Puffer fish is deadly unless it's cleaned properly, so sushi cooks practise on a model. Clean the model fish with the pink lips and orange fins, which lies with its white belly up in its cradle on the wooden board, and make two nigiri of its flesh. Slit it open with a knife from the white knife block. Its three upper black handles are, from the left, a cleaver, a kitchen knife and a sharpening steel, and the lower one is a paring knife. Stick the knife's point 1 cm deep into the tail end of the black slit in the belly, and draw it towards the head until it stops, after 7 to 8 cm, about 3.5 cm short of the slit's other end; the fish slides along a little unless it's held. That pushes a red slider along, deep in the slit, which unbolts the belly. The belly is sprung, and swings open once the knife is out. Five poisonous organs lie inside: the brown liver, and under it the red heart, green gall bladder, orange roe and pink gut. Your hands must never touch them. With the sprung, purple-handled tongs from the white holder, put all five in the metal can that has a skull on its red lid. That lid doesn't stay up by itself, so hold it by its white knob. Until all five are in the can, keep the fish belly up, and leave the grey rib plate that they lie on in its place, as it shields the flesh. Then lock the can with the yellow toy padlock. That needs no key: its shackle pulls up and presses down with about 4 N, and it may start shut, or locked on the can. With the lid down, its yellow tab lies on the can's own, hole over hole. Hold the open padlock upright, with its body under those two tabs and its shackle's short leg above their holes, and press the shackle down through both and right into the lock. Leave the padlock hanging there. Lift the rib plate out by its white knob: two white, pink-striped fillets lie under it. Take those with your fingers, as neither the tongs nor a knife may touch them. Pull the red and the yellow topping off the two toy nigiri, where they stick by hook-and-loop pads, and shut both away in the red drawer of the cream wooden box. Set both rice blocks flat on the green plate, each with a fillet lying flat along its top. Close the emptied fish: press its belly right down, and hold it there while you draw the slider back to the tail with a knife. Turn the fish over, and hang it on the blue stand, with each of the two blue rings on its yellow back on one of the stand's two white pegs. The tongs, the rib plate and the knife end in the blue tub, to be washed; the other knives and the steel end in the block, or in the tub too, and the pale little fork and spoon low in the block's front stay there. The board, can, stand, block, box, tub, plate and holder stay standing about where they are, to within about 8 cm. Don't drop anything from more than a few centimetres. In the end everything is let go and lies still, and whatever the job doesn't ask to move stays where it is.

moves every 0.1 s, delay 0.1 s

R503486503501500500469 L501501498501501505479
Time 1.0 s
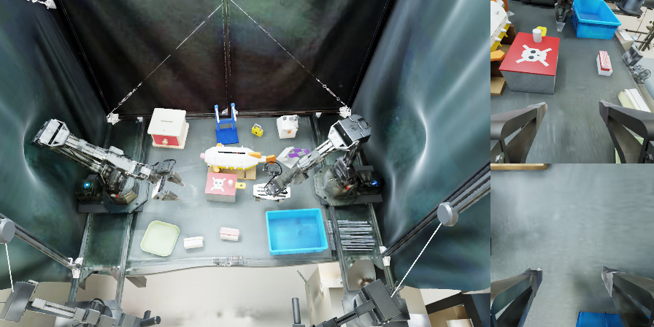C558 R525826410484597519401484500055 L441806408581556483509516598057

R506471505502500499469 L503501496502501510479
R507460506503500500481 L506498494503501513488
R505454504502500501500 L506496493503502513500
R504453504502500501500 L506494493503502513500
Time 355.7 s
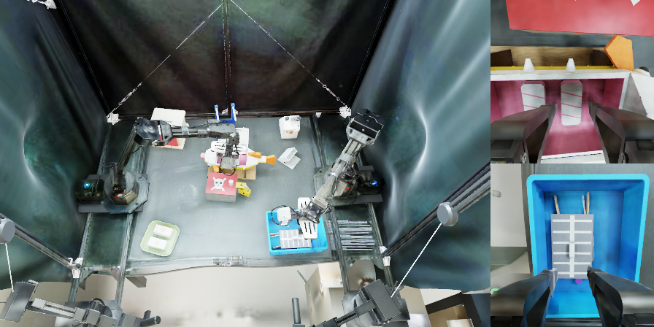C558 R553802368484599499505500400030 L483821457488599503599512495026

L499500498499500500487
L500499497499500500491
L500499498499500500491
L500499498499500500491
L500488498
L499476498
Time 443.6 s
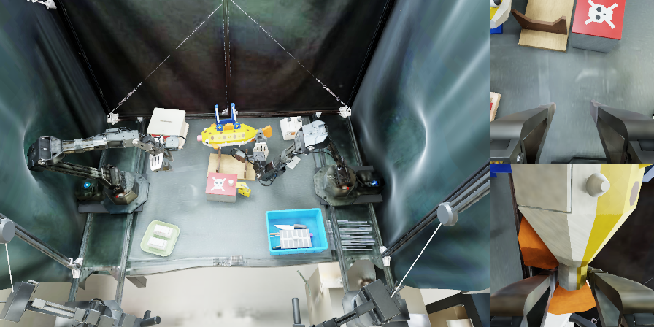C558 R519802484494498600501600502029 L429798436546589503493500600040

R496503510
R497503511
R497503511
R496502510
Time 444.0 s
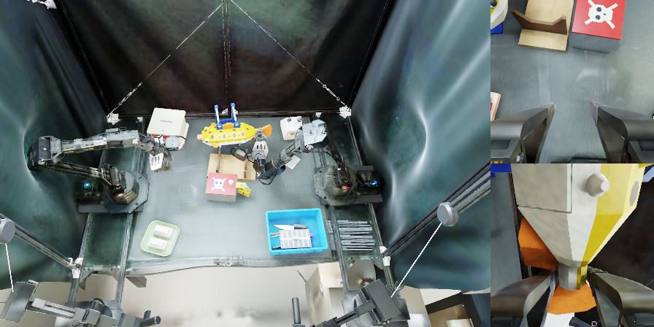C558 R519803487494498600502600502029 L429798436546589503493500600040

R496502508501500503490
R495502505501500503490
R496502504
R496501504501500503490
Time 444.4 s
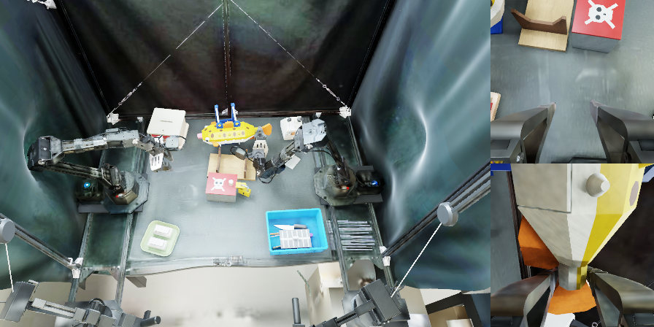C558 R519803488494498600502600502029 L429798436546589503493500600040

R495502503501499503490
R496502503501500503490
R496502504501500503490
R496502504
R495501503501499503490
R496502503
R496502504501500503490
R496501503501499503490
R496502503501499503490
R496501503
R496501503501500503490
R496501503
R496501504501500503490
R496501504502500503490
R496501503502499503490
R495501503501499503490
R496500503501499503490
R496500503501500503490
R496501503501500503490
R496500503501500503490
R496500503502499503490
R496501504501499503490
R495501507502499503490
R494501511502498502490
R494502514502498502490
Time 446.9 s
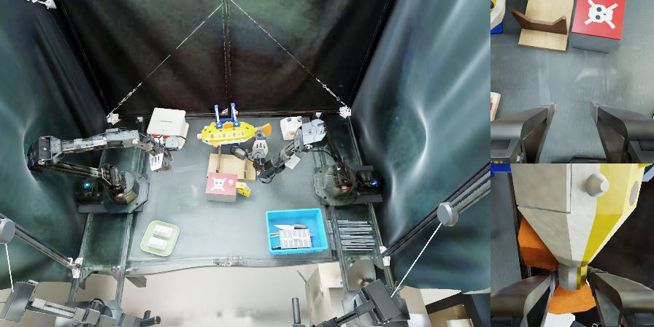C558 R519803488494498600502600502029 L429798436546589503493500600040

R493502515502498502490
R495503516
R494503515501499503490
R494503515
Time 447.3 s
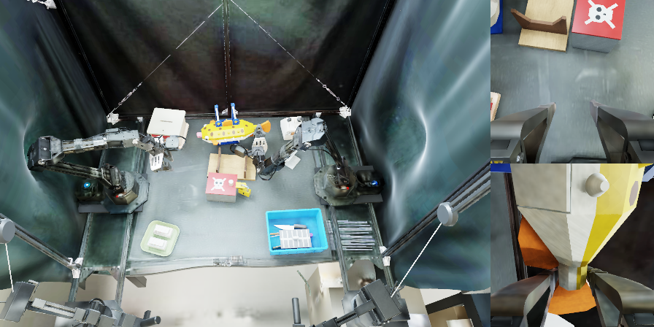C558 R518803493493497600503600503029 L429798436546589503493500600040

R493502515501499503490
R493502515501499503490
R494501515501499503490
R494501513501499503490
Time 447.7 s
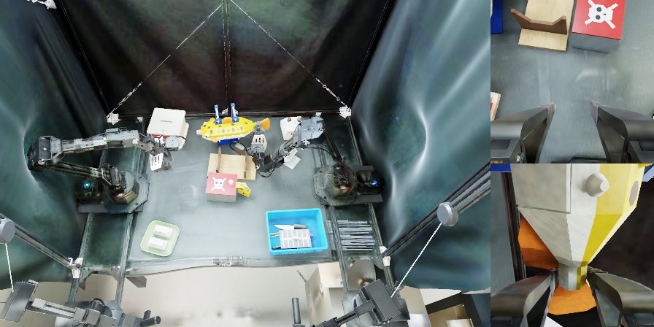C558 R518803496492497600503600503029 L429798436546589503493500600040

R494501511501499503490
R494502510501500503490
R494501510501500503490
R494502511
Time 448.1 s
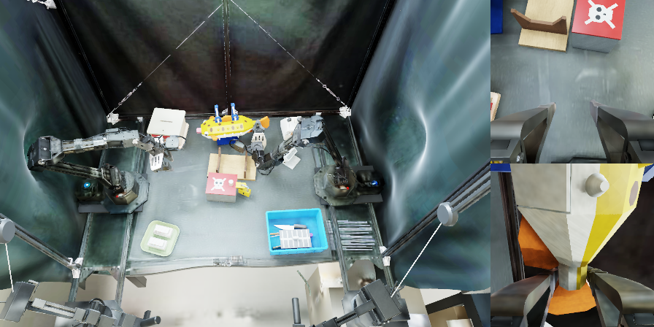C558 R517803498492498600502600503029 L429798436546589503493500600040

R495502510
R496502508
R495501506
R495500505502499503490
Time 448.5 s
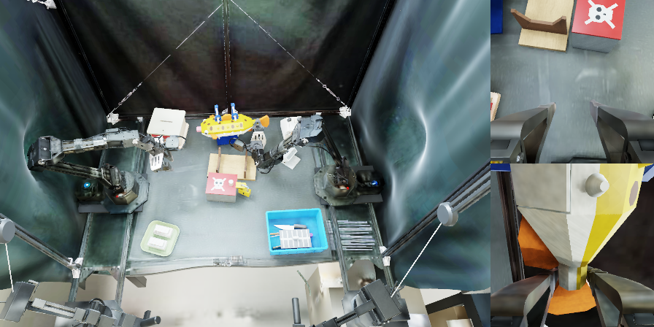C558 R517804500492498600502600502029 L429798436546589503493500600040

R495502504
R496500505
R496501505
R497501505
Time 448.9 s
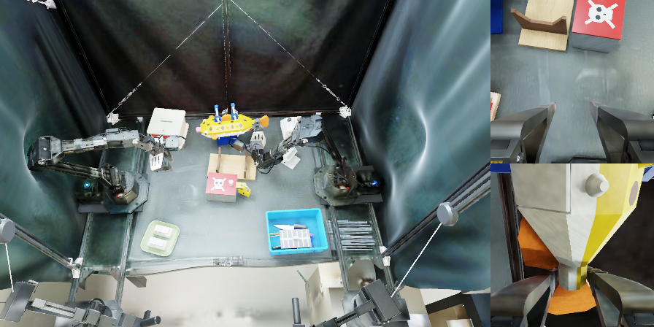C558 R517804500492497600502600503029 L429798436546589503493500600040

R497501505
R497501504
R497501505
R497501504
R496501504
R496500504501500503490
R496501504
R497501505
R497500505501500503490
R497501504
R496501504
R496500504
R497501504
R496501504
R496501504
R496501504
R497500504
R497501504
R497501504
R497500503
R497500503
R498500503501500502524
R497500503501500503524
R497500503501499502520
R498501503
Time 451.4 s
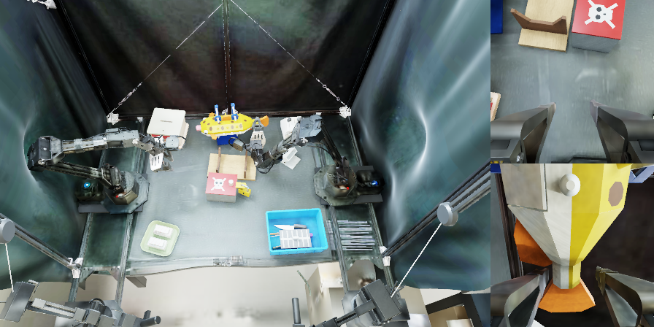C558 R516803500492497600501600503051 L429798436546589503493500600040

R499502503
R499502503
R499503502
R499502502
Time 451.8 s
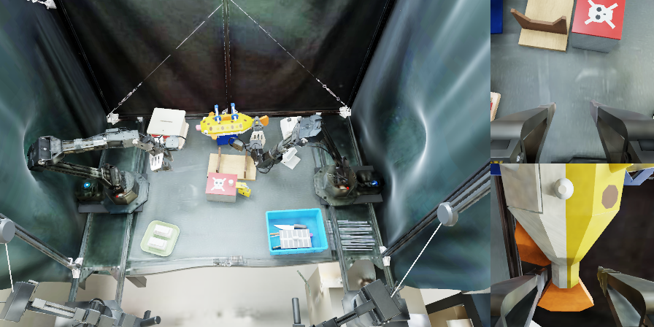C558 R516803500492497600501600504052 L429798436546589503493500600040

R499502503
R500503494
R502504487
R502504480
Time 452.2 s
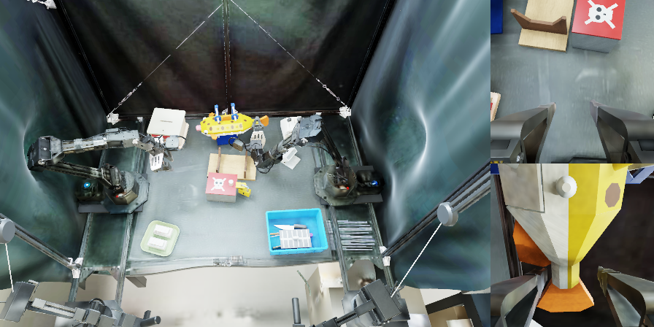C558 R517803500493497600501600504052 L429798436546589503493500600040

R502504476
R506500472498497502500
R510494470496496503500
R514485467491492504500
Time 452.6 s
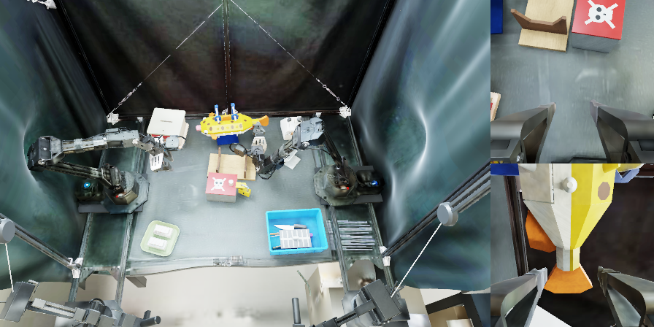C558 R519803491491499600500600501052 L429798436546589503493500600040

R518479466487488505500
R520475465484486505500
R521476466484486504500
R521477467484487504500
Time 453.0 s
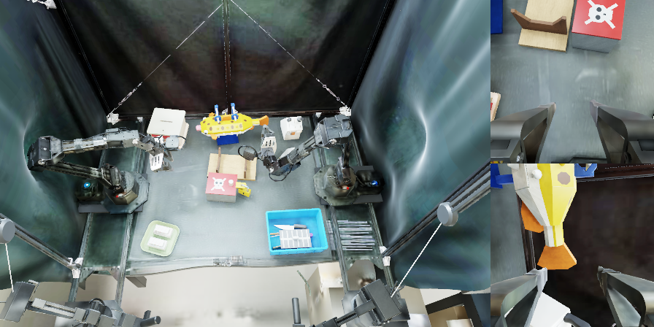C558 R525793479477515596494599484052 L429798436546589503493500600040

R521477467484487504500
R513488478489491503500
R505498489495495501500
R501505497
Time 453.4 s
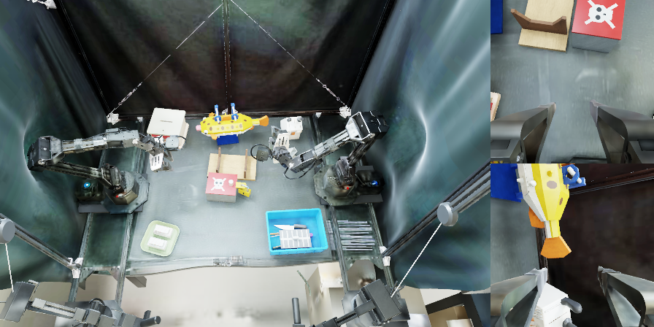C558 R531787471466526590492595469052 L429798436546589503493500600040

R498504499
R498504499
R498505499
R497504498
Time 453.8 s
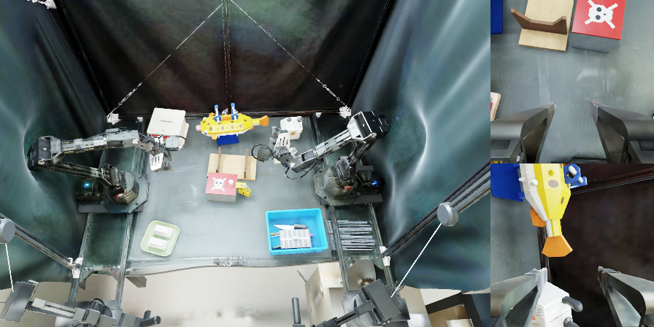C558 R531787471466527590492595469052 L429798436546589503493500600040

R498504498
R498505498
R498504499
R497504499
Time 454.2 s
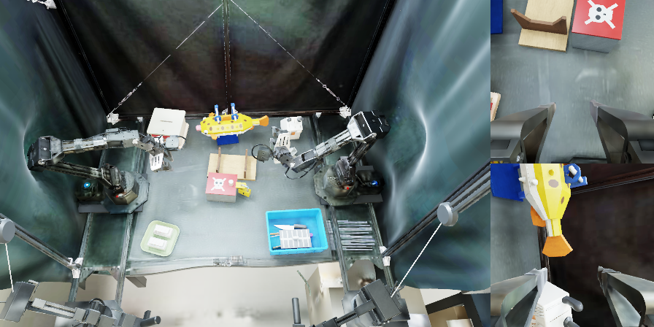C558 R531787471466527590492595469052 L429798436546589503493500600040

R498504499
R497504498
R498504499
R497504499
